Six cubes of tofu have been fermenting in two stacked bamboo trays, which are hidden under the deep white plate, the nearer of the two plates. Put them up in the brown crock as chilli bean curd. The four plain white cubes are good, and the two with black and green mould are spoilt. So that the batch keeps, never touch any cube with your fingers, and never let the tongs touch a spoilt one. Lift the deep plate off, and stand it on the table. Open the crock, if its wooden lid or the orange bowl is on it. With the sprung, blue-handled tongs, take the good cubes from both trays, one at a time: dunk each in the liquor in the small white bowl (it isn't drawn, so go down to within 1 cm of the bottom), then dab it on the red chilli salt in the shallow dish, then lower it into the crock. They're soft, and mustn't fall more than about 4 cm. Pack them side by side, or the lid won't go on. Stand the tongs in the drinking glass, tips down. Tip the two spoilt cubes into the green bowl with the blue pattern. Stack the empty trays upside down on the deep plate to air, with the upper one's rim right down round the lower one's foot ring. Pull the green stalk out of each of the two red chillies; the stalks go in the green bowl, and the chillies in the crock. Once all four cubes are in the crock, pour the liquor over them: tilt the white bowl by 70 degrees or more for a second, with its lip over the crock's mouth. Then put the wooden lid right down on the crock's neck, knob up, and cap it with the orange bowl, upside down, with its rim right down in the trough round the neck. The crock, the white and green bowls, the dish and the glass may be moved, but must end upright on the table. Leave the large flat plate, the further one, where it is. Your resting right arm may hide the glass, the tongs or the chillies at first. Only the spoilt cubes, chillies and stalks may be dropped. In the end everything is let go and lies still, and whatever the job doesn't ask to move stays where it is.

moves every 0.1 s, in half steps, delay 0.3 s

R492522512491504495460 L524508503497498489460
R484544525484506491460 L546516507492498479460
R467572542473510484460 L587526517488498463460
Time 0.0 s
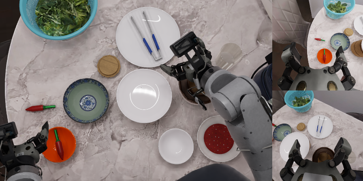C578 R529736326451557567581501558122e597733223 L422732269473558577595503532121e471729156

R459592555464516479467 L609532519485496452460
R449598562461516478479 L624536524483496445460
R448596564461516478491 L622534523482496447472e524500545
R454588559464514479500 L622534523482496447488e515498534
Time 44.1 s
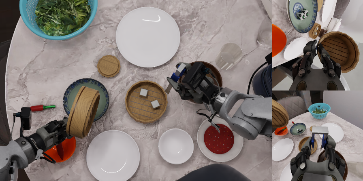C578 R522736310422531554558505581041e640678264 L456750276571548552515417554005e421703165

R457526510519470485500e324354624 L503504497
R494516534522482481500e372372581 L503502497
R514506546522492483500e423406542
R507494527512496493500
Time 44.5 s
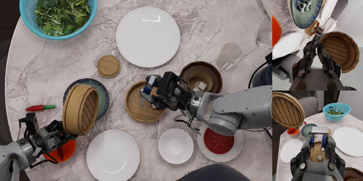C578 R504741301412527538542512590041e625678280 L458751275575542551500422563005e423705167

hold
hold
hold
hold
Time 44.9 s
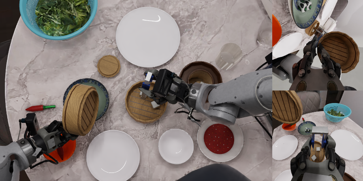C578 R503744305411531534535500594041e609662290 L458752275575541552500422563005e423705166

R500510500502500499500
R500520500506498495500
R499536498506498495500
R499544498
R499536496
R499524496
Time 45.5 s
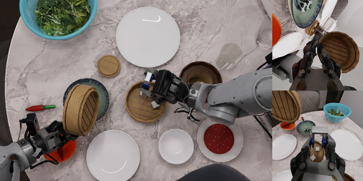C578 R503746306411531534535497594041e607663291 L458752275575541551500422563005e423705166

R499510498502500501481
R500506500502500501481
R498502499500500500487
R499500498500500500488
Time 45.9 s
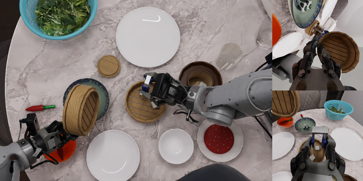C578 R503752305411532534535496594039e605666291 L458752275575541551500422563005e423705166

R499500498500500500488
R501502498500500500488
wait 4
R500478500
R500456500
R513432485
R528426469503496503490
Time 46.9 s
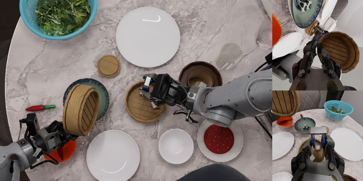C578 R503752305412532534535495594035e605666291 L458752275575541551500422563005e423705166

R551446438503494505490
R569470422503494505490e588496455
R575486407500494506490e592510450
R574488411500496508490
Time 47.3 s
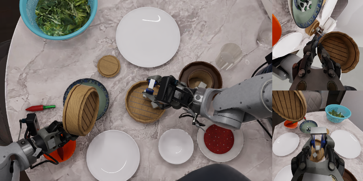C578 R506742301411531533533495594035e611660289 L458752275575541551500422563005e423705166

R567490405497494512490
R563492404496496513490
R559498405496496513490e550524456
R553504403494496513490e543528460
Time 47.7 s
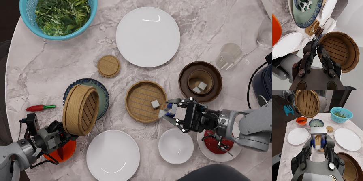C578 R521737280407525527526494596035e627660280 L458752275575541551500422563005e423705166

R529534438492500500490
R505564468492500485490
R488572490495500482490
R481570494495498482490
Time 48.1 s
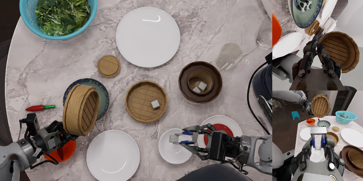C578 R531737262404518523523498597035e635665274 L458752275575541551500422563005e423705166

R483550495496498486490
R488530497498498491490e485518510
R494514498e498510501
R498504501
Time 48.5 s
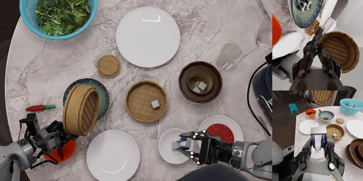C578 R529750260407530522523499597035e630671278 L458752275575541551500422563005e423705166

R504478499500500506490
R511456499502500513490
R525422501504504522490
R537402502505506524490
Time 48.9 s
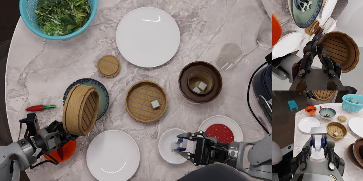C578 R528753259408532521522499598035e629672278 L458752275575541551500422563005e423705166

R566434517502526515490e567458426
R589466532500544506490e525470470
R608498531499554498490
R614516523496554491490
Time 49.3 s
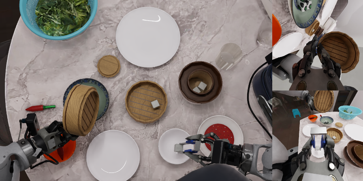C578 R533741257405521521522500598035e638667270 L458752275575541551500422563005e423705166

R610526522493554490490
R603530520493550490490
R560550517491532489490
R519570514489514488490
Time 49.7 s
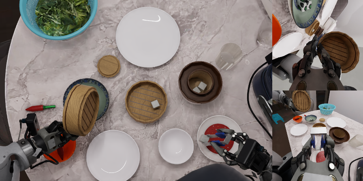C578 R556739265421522557558500581035e643665263 L458752275575541551500422563005e423705166

R500550513495506494490
R499526510
R498512506
R501506504
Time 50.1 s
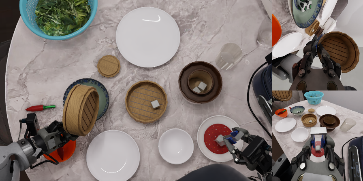C578 R567750268435533569572499569035e648668256 L458752275575541551500422563005e423705166

R501504502
R501504502
R501504502
R501504502
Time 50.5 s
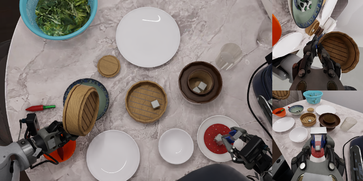C578 R566752268435532569573499568035e649671252 L458752275575541551500422563005e423705166

R501504502
R501504502
R501504502
R501502502
R501478502
R501452504
R497412516513496514490
R499390531526496526490
R498396549531498530490
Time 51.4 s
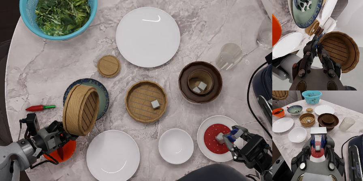C578 R567749269437532571574499567035e648669255 L458752275575541551500422563005e423705166

R494404563531498530490
R478436589520500516490
R461462612509502505490
R449478618497502495490
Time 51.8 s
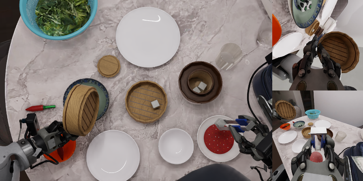C578 R567732275433513573574501568035e643662264 L458752275575541551500422563005e423705166

R446488615489506488490
R444494605480512482490e488460505
R445498594475516478490
R456492566482514484490
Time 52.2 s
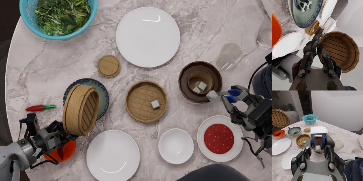C578 R560726297434510575575501566035e641654265 L458752275575541551500422563005e423705166

R467486542490508491490
R484492518495504496490
R491490508
R498496501
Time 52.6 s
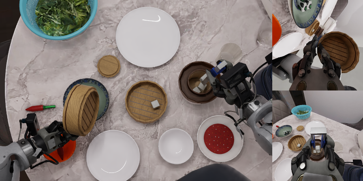C578 R552728314445531578582499558035e640649266 L458752275575541551500422563005e423705166

hold
hold
hold
R493522504
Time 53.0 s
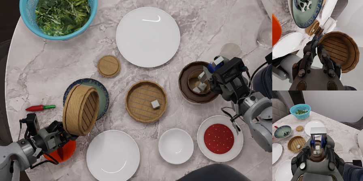C578 R551727315447533578582499557035e641652265 L458752275575541551500422563005e423705166

R487544509
R493578510
R499596512
R514592515499510504490e524666382
R511574512498510506490e496604434
R503540503
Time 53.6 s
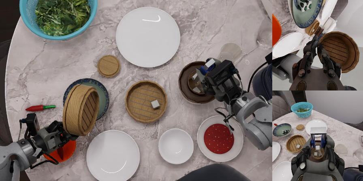C578 R547736316444532576580497560035e646668258 L458752275575541551500422563005e423705166

R506524502
R509510498
R511504499
R509504498
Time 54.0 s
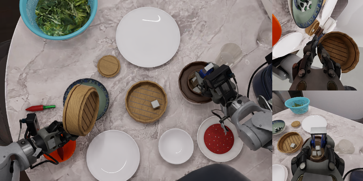C578 R549749317446532578582499557035e648688244 L458752275575541551500422563005e423705166

R507502498
R504502499
hold
hold
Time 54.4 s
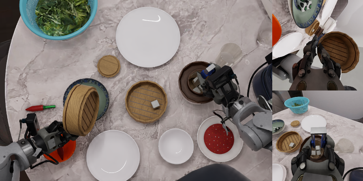C578 R550750317446531578582499557035e648688244 L458752275575541551500422563005e423705166

hold
hold
R500500500500500500514
R500500500500500500505
hold
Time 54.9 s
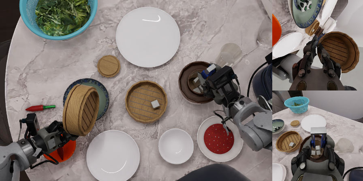C578 R551750317446531578582499557035e648687244 L458752275575541551500422563005e423705166

hold
hold
hold
hold
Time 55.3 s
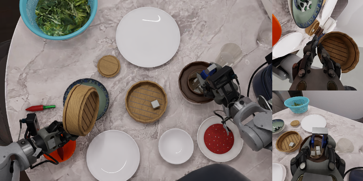C578 R551750317446531578582499557042e648687244 L458752275575541551500422563005e423705166

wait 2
R499480496
R498460491
R496416486
R495390482
R456404464505470491500e525470443
R463424464507462490500e527490420
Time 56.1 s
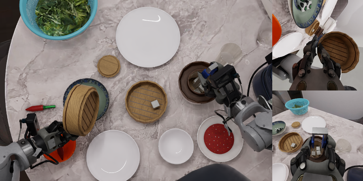C578 R552744317448531579584500555042e650682245 L458752275575541551500422563005e423705166

R452452465512448487500
R443482467512440489500
R437514467507436492500
R432524470504436493500
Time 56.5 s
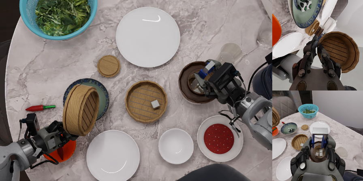C578 R543727310432531567569495572042e652673243 L458752275575541551500422563005e423705166

R427536466499434496500
R423538465496432499500
R427558466490438497500
R431574465488442497500
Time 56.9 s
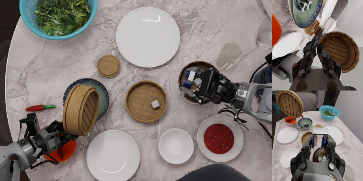C578 R531728303412532536535490593042e650670250 L458752275575541551500422563005e423705166

R450566471490458497500e405514583
R466548480495474496500e440526543
R486524490496490499500
R495510494
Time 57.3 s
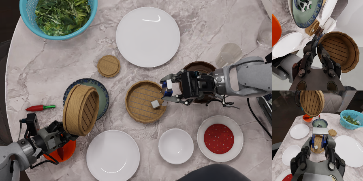C578 R517737296405531494492496600042e631663277 L458752275575541551500422563005e423705166

hold
hold
hold
R501510498502488501500
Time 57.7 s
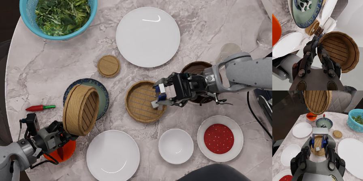C578 R513743293407532482481499598042e623667283 L458752275575541551500422563005e423705166

R501520496506476502500
R500536500506476500500
R501548498504480499500
R501540496502490499500
R501528498
R500512500500500500481
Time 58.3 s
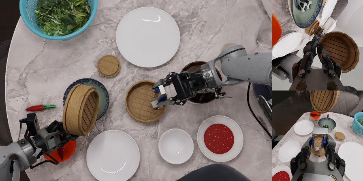C578 R513747293410531470467496594042e618668286 L458752275575541551500422563005e423705166

R500506500500500500481
R500502500500500500487
R500500500500500500488
R500500500500500500488
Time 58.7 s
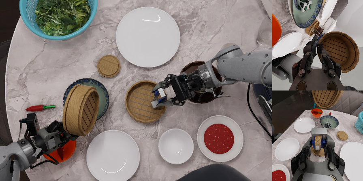C578 R513751292411532468465496594036e614671288 L458752275575541551500422563005e423705166

R500502500500500500488
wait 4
R500478500
R500454500
R502416499499504502490
R506396493501506502490
R530426455499522510490
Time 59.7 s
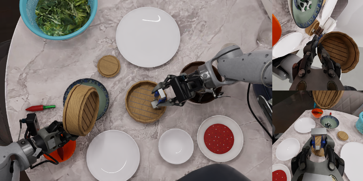C578 R513750292411532467464496593035e616670287 L458752275575541551500422563005e423705166

R550466421497538516490e624520397
R569498393492544514490e624534376
R566496394491546516490
R566500394489544516490
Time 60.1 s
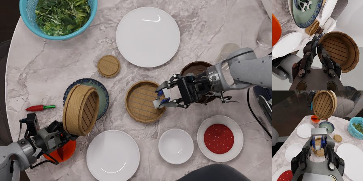C578 R516736286407529477475493596035e629665278 L458752275575541551500422563005e423705166

R564504394488542513490
R536534427490528499490
R507560456491514487490
R485570479495504482490
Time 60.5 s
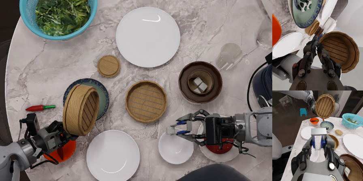C578 R529735267402518507506495600035e646669259 L458752275575541551500422563005e423705166

R480574484495498482490
R482554491498496487490
R485532494498496491490e479518521
R492512498e498510501
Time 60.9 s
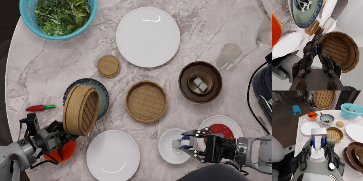C578 R530747260405527518518498598035e643671263 L458752275575541551500422563005e423705166

hold
R507478498500500506490
R513454500500500513490
R526422503503504520490
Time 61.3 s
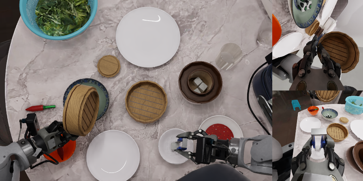C578 R528753259407532516516498599035e639674268 L458752275575541551500422563005e423705166

R538402505505508526490
R570434518503530518490
R596478528501550504490
R616508523495560494490
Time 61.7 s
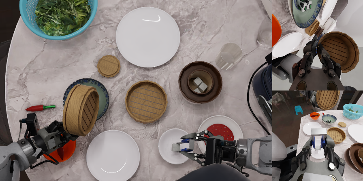C578 R531742258404522515515499599035e645670259 L458752275575541551500422563005e423705166

R622518519493562494490e512472458
R615526519493560494490e503488488
R604534509492554491490
R557552512487534486490
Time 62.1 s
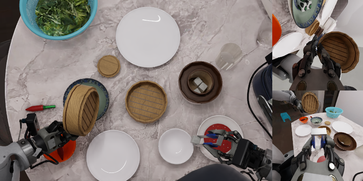C578 R551737264414518547548498588035e654664241 L458752275575541551500422563005e423705166

R513570518484514483490
R492550514492502491490
R490524507
R494510505
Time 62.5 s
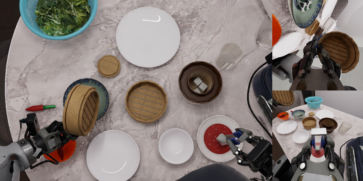C578 R568744267434527570573498569035e654664240 L458752275575541551500422563005e423705166

R498506506
R501504502
hold
hold
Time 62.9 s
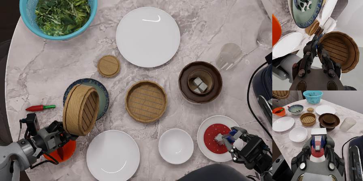C578 R567751268436532569573498568035e653669244 L458752275575541551500422563005e423705166

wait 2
R501478502
R501452502
R495410511512498516490
R508386529525502528490
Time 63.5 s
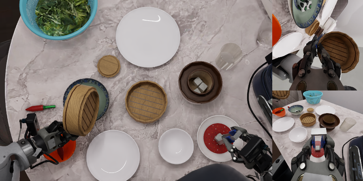C578 R567751269436532570573497568035e653668243 L458752275575541551500422563005e423705166

R509390555533504530490
R501400567533504530490
R480434590520502518490
R464466608508500507490
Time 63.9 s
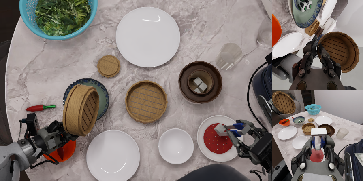C578 R567734273433516572573500568035e655661237 L458752275575541551500422563005e423705166

R448480614497502495490
R438490611489506488490
R432490597480512482490e486518556
R428496583474516476490e479520573
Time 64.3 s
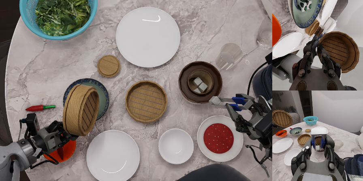C578 R563725292434505575575500566035e655661236 L458752275575541551500422563005e423705166

R437490550480510484490
R451484532490504493490
R475488516
R484488504
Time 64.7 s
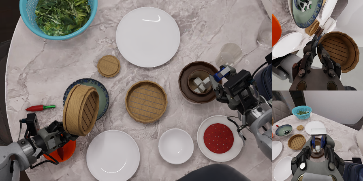C578 R553728311445528579582498558035e653665245 L458752275575541551500422563005e423705166

R494492498
R496494499
R496494499
R496494501
